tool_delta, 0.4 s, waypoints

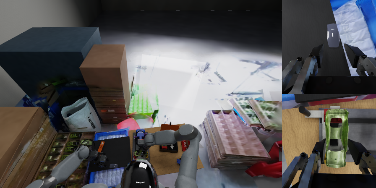R -5 1284 466, -26 97 -1, -3 0 100, 45. L -308 1266 365, 54 84 -5, -10 1 -100, 46. Camera 1436, 0 71 71, 100 0 0

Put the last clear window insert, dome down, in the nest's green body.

R491498525498497501489 L502501536502498503499
